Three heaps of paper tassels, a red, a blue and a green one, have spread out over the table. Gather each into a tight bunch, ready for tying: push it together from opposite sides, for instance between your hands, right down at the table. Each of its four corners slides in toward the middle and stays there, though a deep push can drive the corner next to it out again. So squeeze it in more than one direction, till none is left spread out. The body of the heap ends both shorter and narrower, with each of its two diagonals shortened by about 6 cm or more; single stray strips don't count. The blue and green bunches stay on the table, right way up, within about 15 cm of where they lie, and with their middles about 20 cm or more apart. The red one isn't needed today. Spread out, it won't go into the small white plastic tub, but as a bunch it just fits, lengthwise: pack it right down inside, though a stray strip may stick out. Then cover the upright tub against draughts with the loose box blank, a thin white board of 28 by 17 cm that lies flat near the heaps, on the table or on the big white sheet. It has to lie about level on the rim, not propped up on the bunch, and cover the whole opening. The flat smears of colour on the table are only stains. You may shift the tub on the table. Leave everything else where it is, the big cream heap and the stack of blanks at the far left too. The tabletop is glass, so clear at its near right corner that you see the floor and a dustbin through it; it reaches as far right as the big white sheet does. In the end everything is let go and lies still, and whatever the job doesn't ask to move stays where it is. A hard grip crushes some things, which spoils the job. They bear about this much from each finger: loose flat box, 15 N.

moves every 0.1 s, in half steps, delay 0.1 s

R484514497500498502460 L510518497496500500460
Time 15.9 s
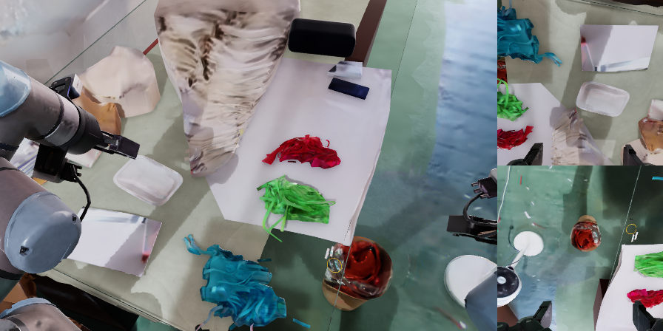C552 R595636320515587547405500530088 L431636368513588545404499528088

R466528495498498502460 L518538496492498501460
R433556490496494504460 L539576489482496502460
R405580486494492505490 L553606486474494502490
R373608481493490507460 L572644480464492503460
R349628477491488507460 L586672475458490503460
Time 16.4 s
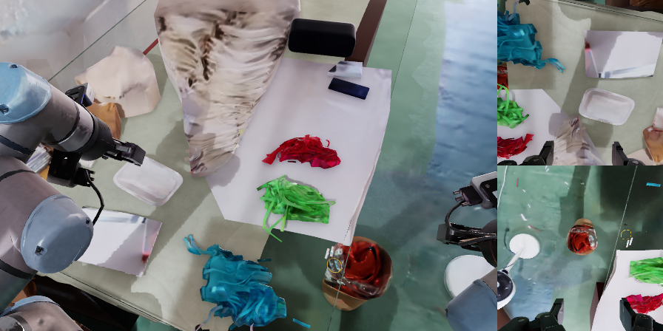C552 R587643319512588546404499528050 L435646367511592538404501527053

R334642474491486509460 L597692472454488502460
R324652473489484509460 L603702470450488502460
R320656471489484509460 L605708469448486500460
R316658471489484509470 L607712469448486500464
R316658469489486509484 L607712469448486498478
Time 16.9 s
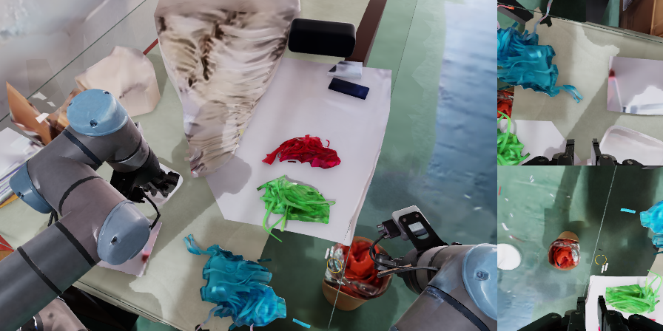C552 R564663316505591542402496521013 L449672364509598517402506521016

R314658469489486509492 L605710469448486498490
R314658469487486509500 L597694470452486498493
R314658469487486509500 L589678471456486496500
R314660469487486509500 L572644476464488497500
R316658467487486509500 L558614481472490498500
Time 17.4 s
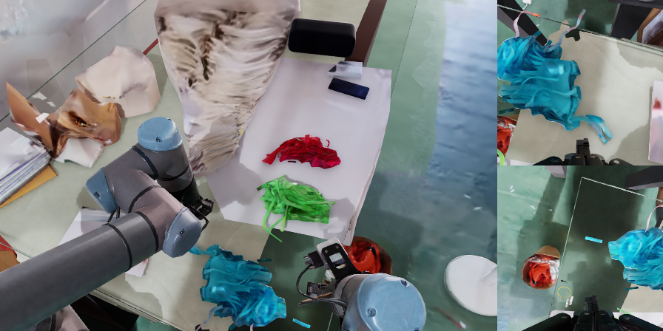C552 R533689311497593536401491513000 L465704359510599490401511510000

R328648468489486507500 L537576487482494499500
R342636469489488507500 L523546492488496499500
R372610473492490505500 L512526495494498500500
R397588479494492505500 L506512499
R433558484496494504500 L504506498
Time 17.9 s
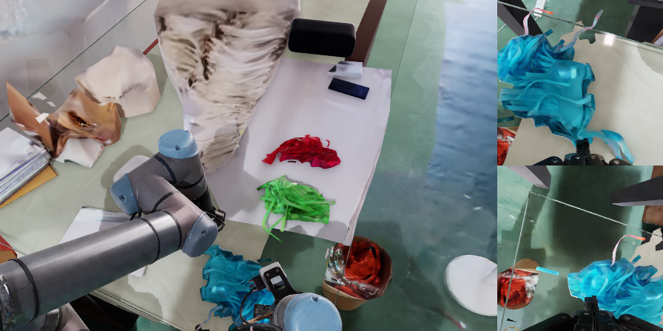C552 R509709307491595530401488508000 L470714358511598483401513507000

R459536491
R478520494
R488510497
R494504500
hold
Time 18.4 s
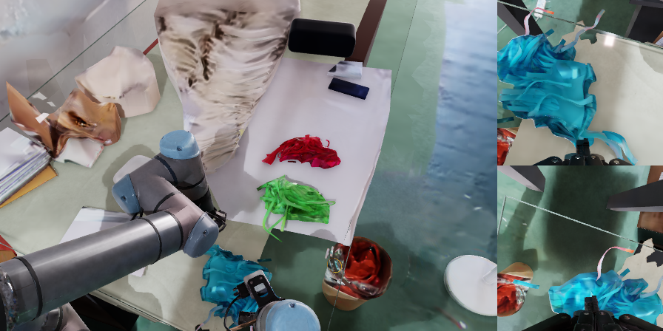C552 R504714306489595529401487506000 L470714357511598482401513507000

hold
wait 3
R502520500498500500500 L498520502
R500540500494500500500 L498540502
R500576500488498501500 L500576502
R498608498482498501500 L498608500
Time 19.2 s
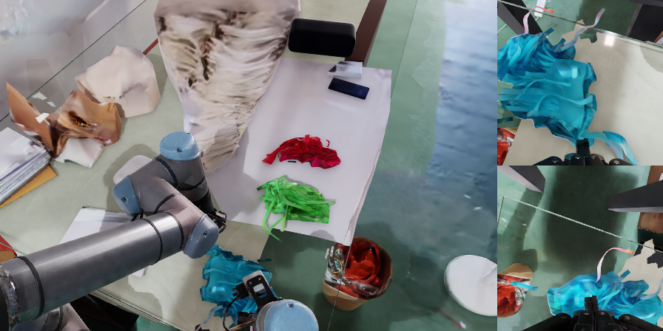C552 R504717306489596528401487506000 L470717357511598483401513507000

R496616498482498501500 L500618500
R496618498482498501500 L500618498
R489594507488498503500 L505594488498500498500
R484570519494498503500 L512570479496500498500
R475544532500498506500 L521542468492500495500
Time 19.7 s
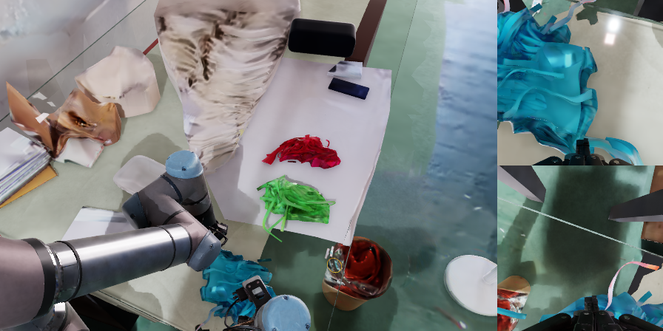C552 R503733307489597520401487506000 L470733357512598482401513507000

R468524544503500506500 L528524458490500495500
R464512551507500509500 L532512452489500493500
R461504557509500509500 L534506449489500493500
R461502557511500509500 L534504449489500493500
R461500555511500507500 L532502450489500493500
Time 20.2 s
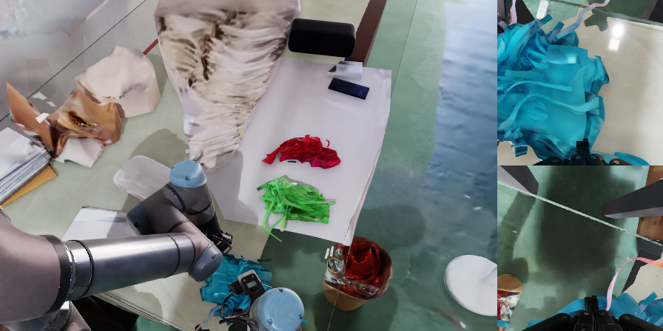C552 R498736314485596522402483506000 L475736350515596477402516506000

R470500542508500505500 L525502462492500495500
R480498528506500502500 L516500475494500496500
R496490506 L502490496
R509480487 L491480513
R518454473 L482454527502500500500
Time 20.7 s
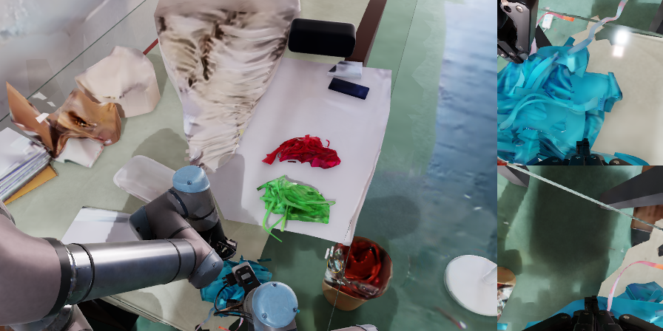C552 R495735319483595526402481505000 L477735346517595474402519505000

R525430466498500500500 L479428534
R528422476494500500500 L474420524506500504500
R529420488490500497500 L473418510508500505500
R534434527484498497500 L470434473511500509500
R539450561478498496500 L467450441513500513500
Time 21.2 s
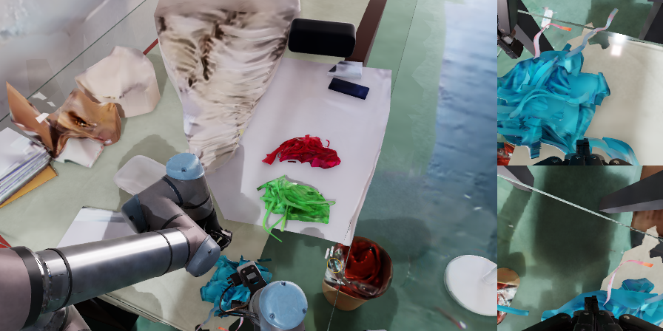C552 R499725315484596523402482505000 L474725349515596476402517506000

R547468606470498494500 L462468397519502518500
R557480641464498493500 L457484360522502522500
R559492657460498493500 L455494344524502524500
R563498666460498493500 L453502338524500524500
R552516643464498493500 L459518362520500522500
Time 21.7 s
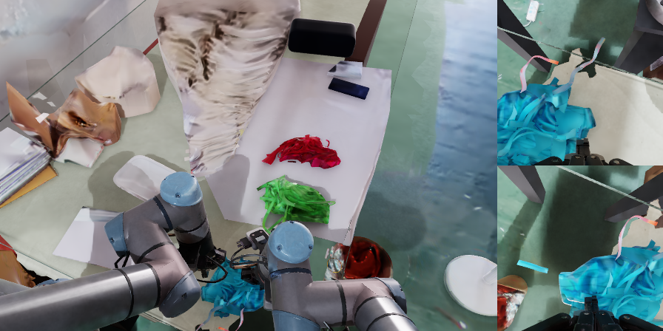C552 R506721331487599508401486507000 L469721333506599485401507508000

R544530620470498494500 L465534385519500518500
R529560583480498496500 L476562422513500513500
R518582552486498497500 L486584451509500507500
R504584524492498499500 L498584478508500501500
R493578507494500501500 L508578495506500497500
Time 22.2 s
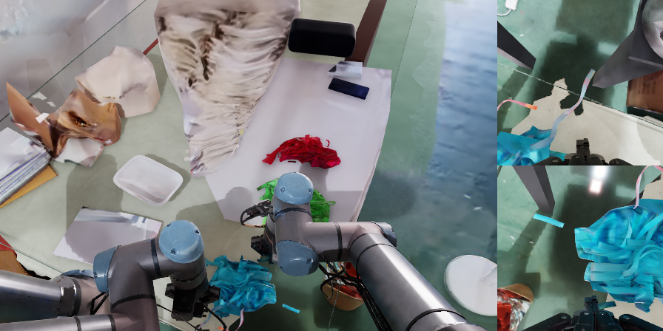C552 R512727347490599494401490507000 L464727317498600494400498508000

R477556490496500506500 L523556510511500491500
R462536475493500507500 L534536521513498485500
R449520466493500511500 L544520530516498481500
R441510459491500511500 L551510534518498477500
R441506459491500513500 L551504534518500477500
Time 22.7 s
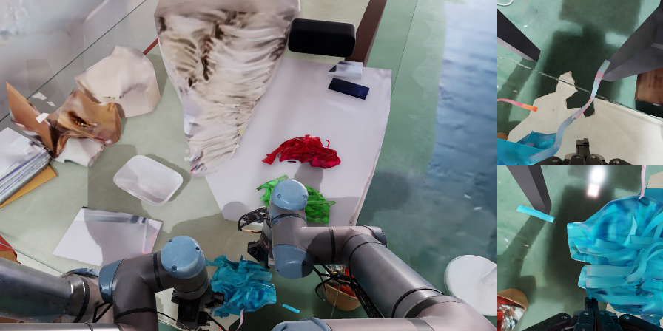C552 R508735346487599491401488508000 L468735319503600499400503507000

R441504459491500511500 L551502534518500477500
R456502468493500509500 L538500525513500483500
R470500477496500506500 L527500516509500489500
R483498487 L515500509506500495500
R491498493 L508500505
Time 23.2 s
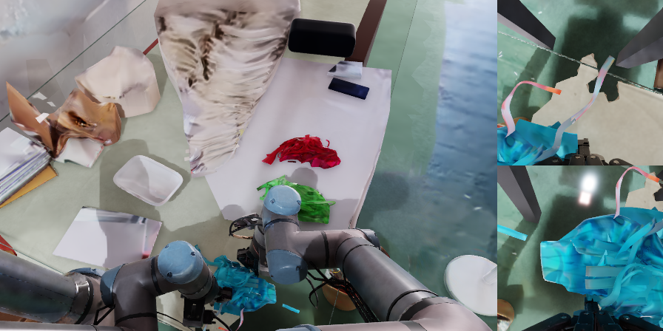C552 R500736341482598487402483508000 L475736323513599508401513508000

R496498496
R498498498
hold
hold
hold
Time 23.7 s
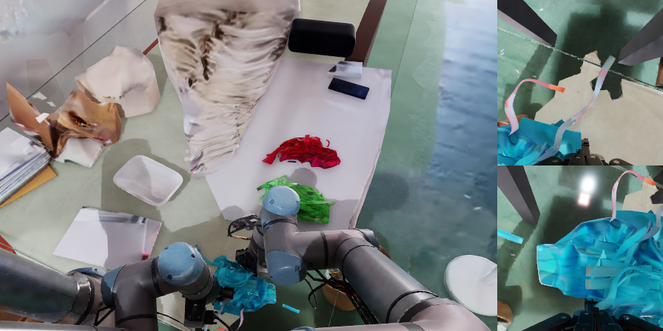C552 R500736341482597487402483508000 L475736324514599509401513508000

hold
R509492507 L489492493498500502500
R519484514 L479484486496500504500
R527458518 L473456482494500505500
R530434523 L470430479491500507500
R538412531502502498500 L475410486491504509500
R545398538502504496500 L477398492493508509500
R559404559502512496500 L493404517497522508500
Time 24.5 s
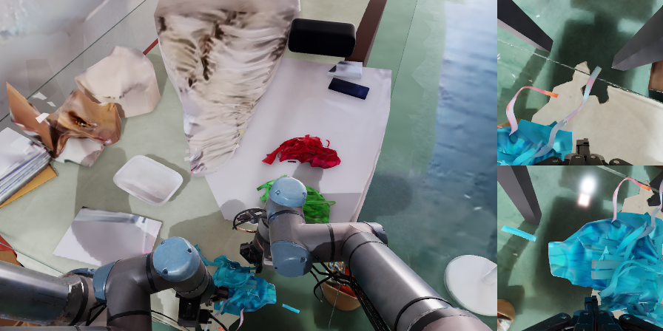C552 R504727343482597487402483509000 L471728321510599505401509509000

R574414578502520494500 L508414543501534508500
R597434610500532494500 L537434585508556505500
R615450638499542494500 L562450620514574503500
R631464659497550494500 L585464656518594499500
R640474672497554494500 L601472681522608496500
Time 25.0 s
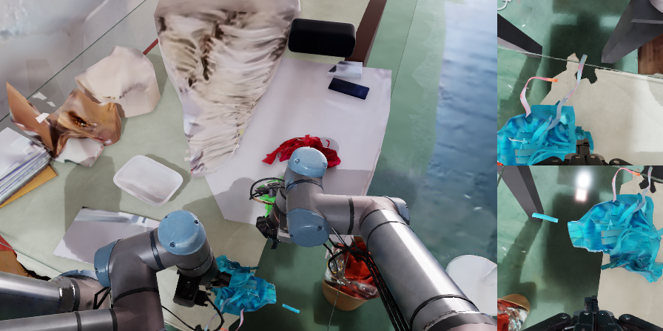C552 R517716358483598490404485523000 L476717331508600506406505534000

R646478679495556494500 L612476700523616492500
R649480683495558494500 L617478708525620490500
R651480683495558494500 L619478713523622486500
R651482683495558494500 L619478715521622484500
R639484668494554496500 L610480700519614484500
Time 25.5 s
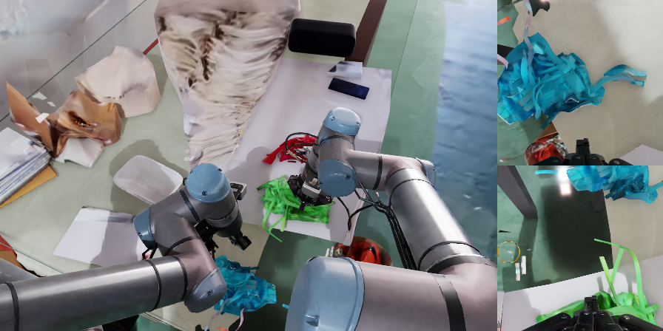C552 R536713383483598492413489548000 L491713358516598509438503579000

R628486655494550496500 L601482683515606483500
R604490625496540498500 L582486649513586485500
R582492599496532498500 L564488620509568487500
R557496565498522498500 L542492580507544491500
R535500539498512498500 L526494550502526494500
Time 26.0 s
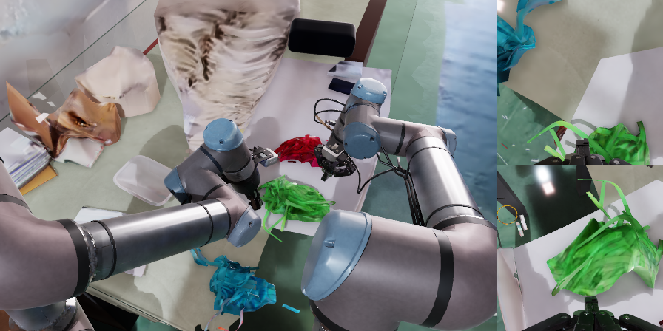C552 R554710405483598494427492568000 L506711384529596505488499599000

R520502522500506500500 L514496527502514496500
R511502511 L507498515500508498500
R507502507 L503498506
R504502504 L502498504
R502502502
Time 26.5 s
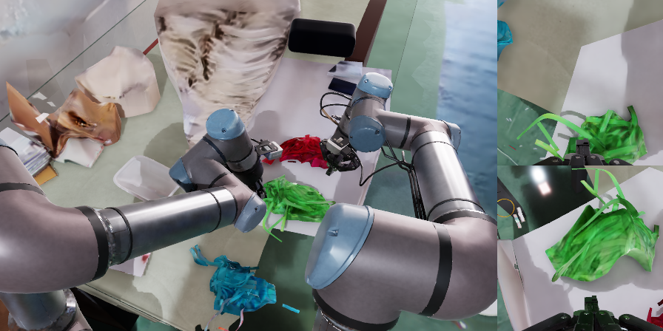C552 R557710408483598495429492570000 L508711388530595503494498600000

hold
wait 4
R500520500 L500520500500498504500
R498540502 L500540500500500506500
R498576502 L500576500501500510500
R498604502 L502606500501502514500
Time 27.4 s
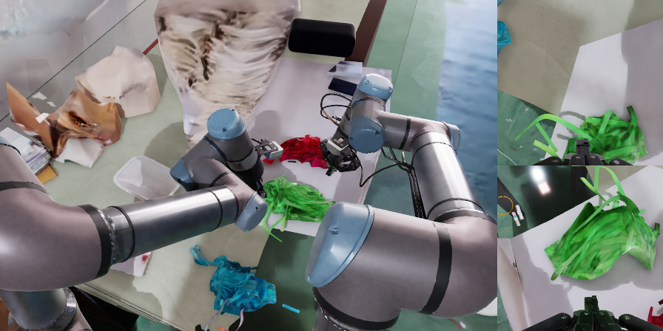C552 R557713408483598495429492570000 L508713388529596503494499600000

R496620502 L502622500501502518500
R496628502 L502630502499502518500
R490610499 L508612503499502516500
R482590497498500502500 L514592505499500514500
R467562491498500506500 L529562508501500512500
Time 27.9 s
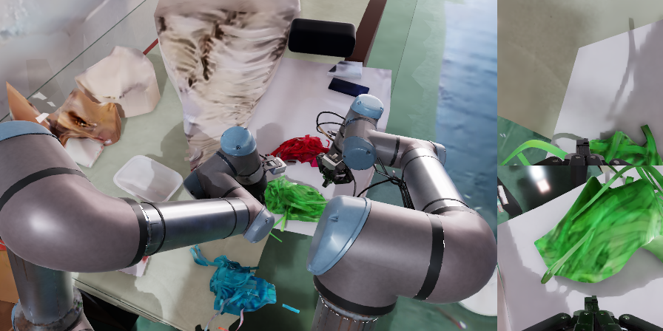C552 R557728409483598495429492570000 L508729388522598503495498600000

R455538486495500510500 L543536514503500508500
R443522481495500512500 L553518516503500508500
R438510479495500514500 L559510519503500506500
R436506477495500514500 L561504519501500506500
R438502477495500514500 L559502519501500506500
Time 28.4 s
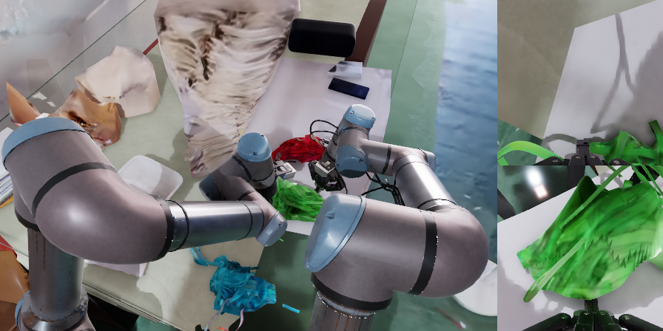C552 R550735407479597493430490570000 L514735390517598504495497600000

R453498482495500510500 L545502514
R469496489498500506500 L529500508
R494488498 L506492500
R514478503 L486484495
R527450508 L473456492
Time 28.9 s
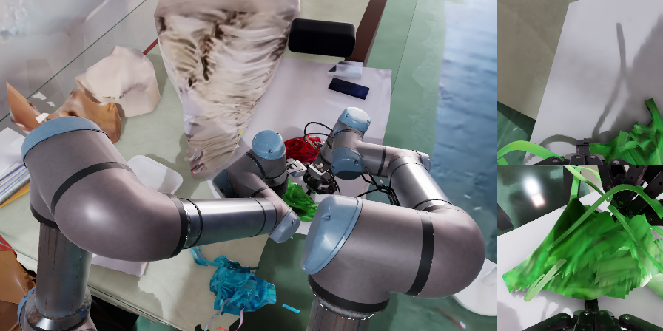C552 R544735405474596491430488570000 L520735392515599504495496600000

R537422513 L463428489
R541398511502500498500 L457404490500498502500
R543382510502500496500 L455386490498498504500
R533390495507502493500 L465394509496490506500
R522404480511502491500 L476406526493482507500
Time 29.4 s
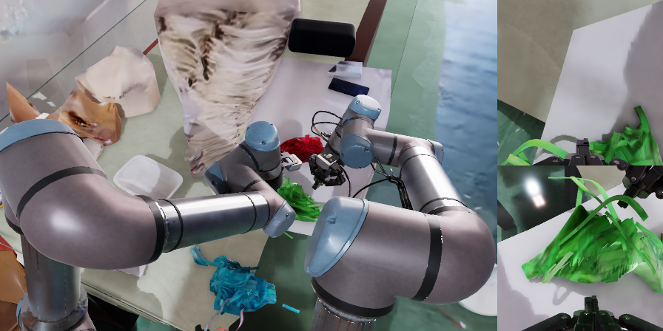C552 R550722406475596491430488570000 L514722391513599504494497600000

R498430448517502489500 L499432564487464511500
R481454420521504486500 L516454596481450514500
R461472390528504482500 L535474629473432516500
R447484369534504481500 L545488654464420517500
R441494361536504479500 L551496663463416515500
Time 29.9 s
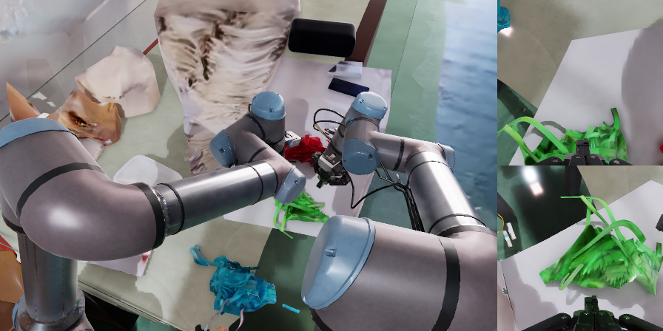C552 R548714396481598502430485570000 L516714404507600497471505595000

R439498361536504479500 L553502665461414513500
R448514379530502482500 L545518640467426509500
R456528398525502484500 L537532615471438506500
R468562429517502489500 L525566580480456504500
R478590452513502493500 L518594552486470503500
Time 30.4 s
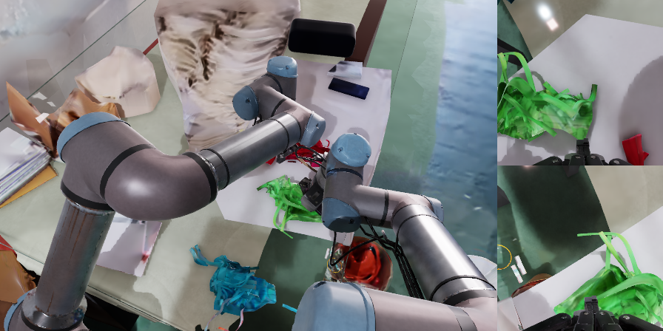C552 R540716378491598518430481568000 L523716425506598481436518575000

R486606473508500495500 L512610529492482501500
R491614485 L507618513496490502500
R492596499504500498500 L506598495496496500500
R493574511504500500500 L508578479494498500500
R490548525506500502500 L511552461492500497500
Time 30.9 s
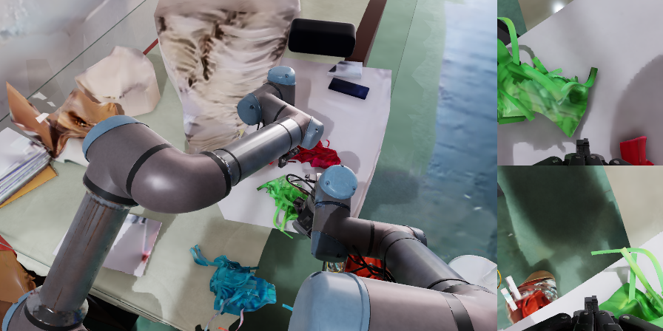C552 R538731376493597522429480568000 L525731428507597478430520569000

R487528535510500503500 L516530447490500497500
R482516543512500505500 L519518437488500497500
R482506549514500505500 L522508432486500495500
R482502549514500505500 L524498434488500495500
R484500549512500505500 L521498436488500495500
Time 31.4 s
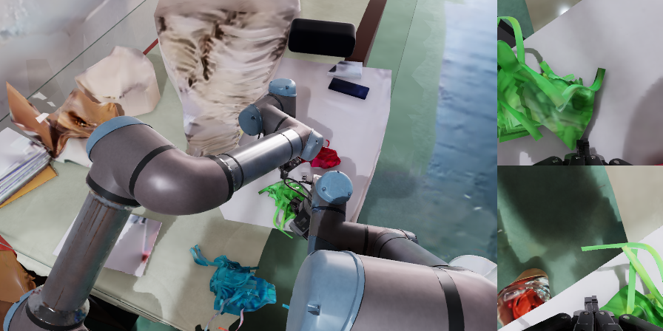C552 R536735381491596527430475566000 L527735420508596473431525567000

R487500537510500503500 L516498451490500497500
R492500525506500502500 L511498467494500498500
R495500514 L508498481
R497498508 L505498490
R498498504 L502496494
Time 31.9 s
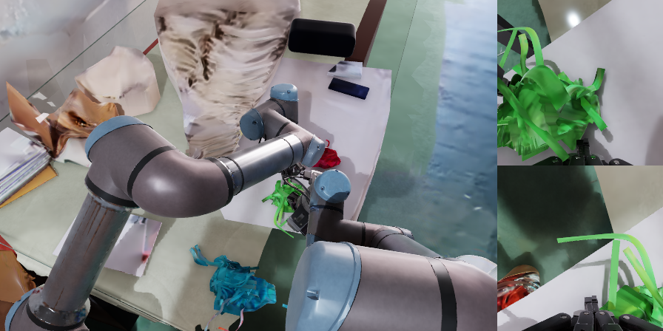C552 R535735386490595530430471565000 L529735414509595469431529566000

L502496496
L502496498
hold
hold
hold
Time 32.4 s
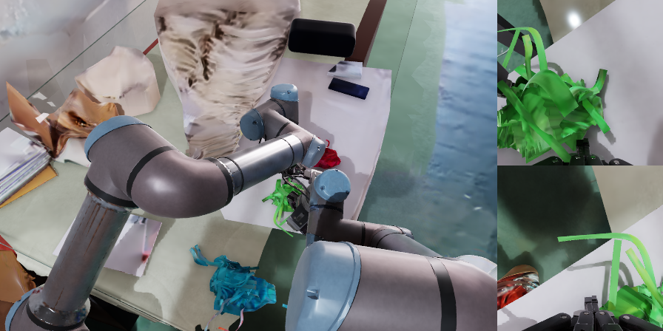C552 R535735386489595531430471565000 L529735414510595469431529566000

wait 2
R505494488 L495494512
R508486479 L492486521
R510462471 L490464529
R511440467 L487444533
R513410463498500498500 L487412539
R515384459 L484384545502500502500
R518380471 L485378559506496500500
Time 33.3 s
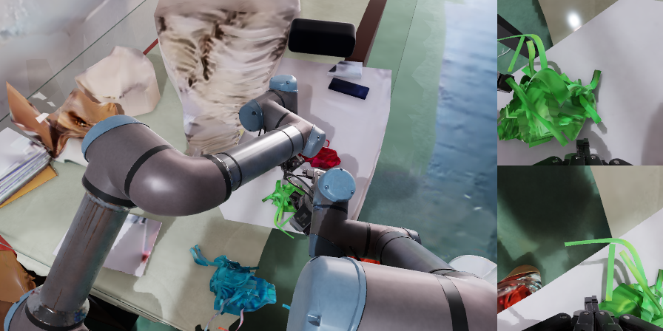C552 R536726382490595530430471565000 L528727418510595469431529566000

R521384484496498498500 L484380571510492499500
R527406516496496498500 L486410591514482497500
R530428545496492498500 L487438611518474496500
R541454588496488498500 L488468644527462494500
R548476624494484496500 L488496670533454493500
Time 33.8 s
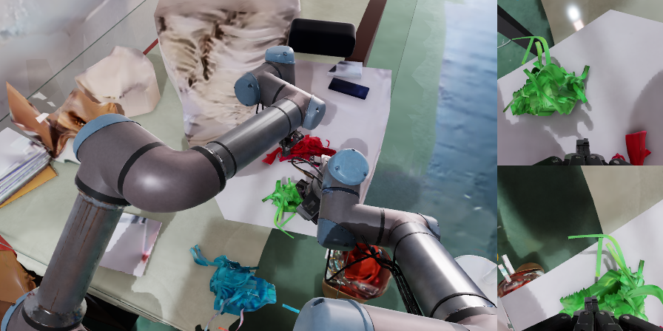C552 R539712383490595529428473564000 L526712431513596476426525563000

R557494661494482496500 L489510678535450493500
R563502686492478495500 L489516678537450495500
R568508702493476493500 L492516650530456497500
R571510713493476493500 L492514624524464498500
R570512717493476493500 L493512584516474499500
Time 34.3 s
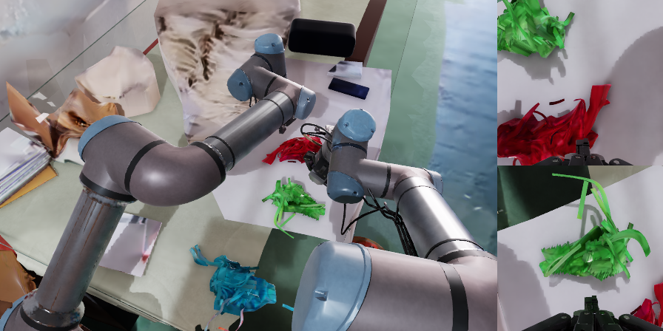C552 R548711409489596524421477557000 L525713456519598498413518547000

R572514719493476493500 L496508552510484499500
R572514717493476493500 L496508528506492500500
R572514717493474493500 L497506514
R566512698495476494500 L497506508
R559512680495478494500 L498506504
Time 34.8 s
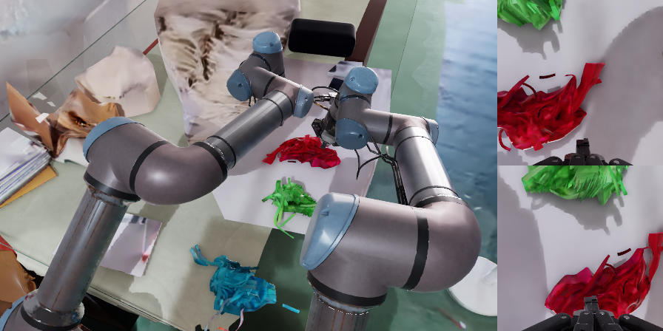C552 R559712443490598519414482547000 L525713462519598503411516542000

R548510642497482494500 L498504504
R539510612496486496500 L498504502
R526508570498492496500
R517506542
R510504521
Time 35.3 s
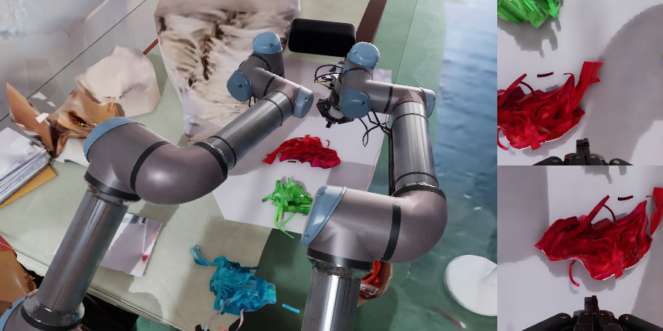C552 R564713462491598517410485541000 L525714462519598504411516542000

R507504509
R504504504
R502504500
R502502500
hold
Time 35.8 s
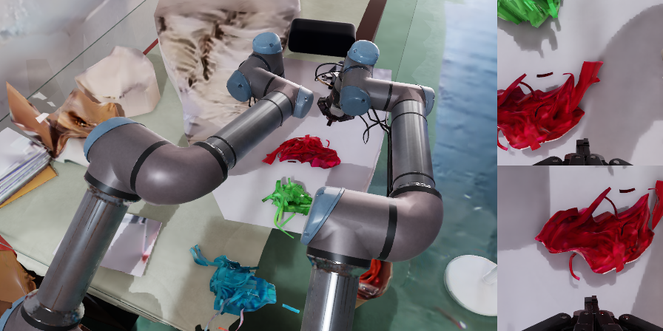C552 R565714463491598517410485540000 L525714462519598504411516542000

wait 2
R500518500 L502518500
R500538500 L502536502
R498570502 L502570504
R496600504 L502602504
R496608504 L502612504
R494610503502498500500 L500614504
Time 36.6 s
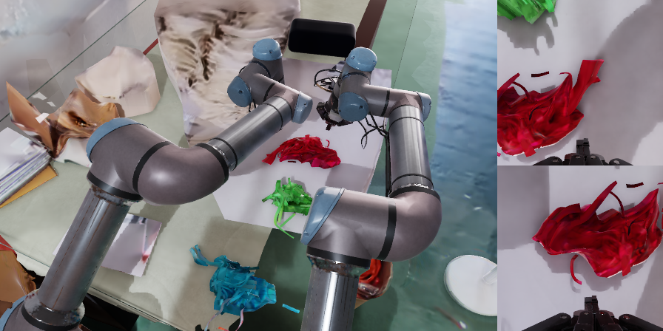C552 R565722463492598517410485540000 L525722463519598504411516542000

R488590497498498502500 L506594497500500498500
R483570489494498503500 L513572489498500496500
R476546478489498507500 L526548478495500494500
R470528471485498509500 L537528469491502491500
R465516465481498510500 L543516461489502491500
